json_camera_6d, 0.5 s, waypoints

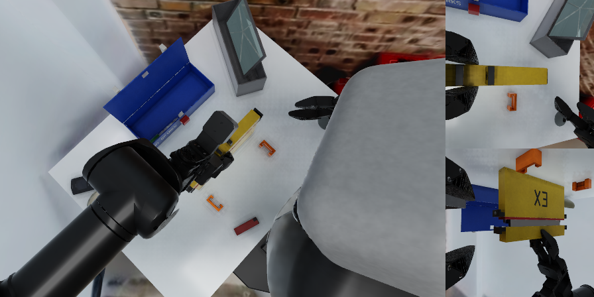R 194 -107 759, -100 2 -1, 0 -19 -98, 67. L -1 2 707, 35 -19 92, 73 67 -14, 30. Camera 854, 0 -19 -98
{"right": {"position": [0.194, -0.107, 0.759], "rotation": [0.026, 0.981, -0.191, 0.003, -0.191, -0.982], "gripper": 0.067}, "left": {"position": [-0.001, 0.002, 0.707], "rotation": [0.593, -0.715, -0.369, 0.726, 0.674, -0.138], "gripper": 0.030}}

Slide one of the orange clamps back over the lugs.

{"right": {"position": [0.193, -0.107, 0.759], "rotation": [0.026, 0.981, -0.192, 0.003, -0.192, -0.981], "gripper": 0.068}, "left": {"position": [-0.003, 0.003, 0.718], "rotation": [0.593, -0.716, -0.368, 0.726, 0.673, -0.139], "gripper": 0.000}}
